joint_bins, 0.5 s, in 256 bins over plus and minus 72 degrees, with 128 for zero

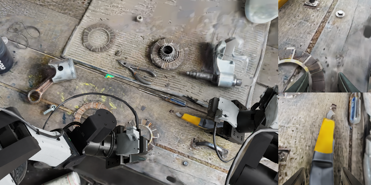R joints -8 136 96 -69 -45 -116, 385 -165 16, -14 73 -67, 98 18 -1, 42. L joints -34 98 22 33 26 22, 243 -18 16, 31 -73 -61, -92 -39 0, 35. Camera 20 -105 1051, 34 14 -93, 38 -93 0

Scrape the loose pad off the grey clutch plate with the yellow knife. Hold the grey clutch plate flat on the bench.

128 121 129 127 129 127 110 128 118 128 127 128 128 93
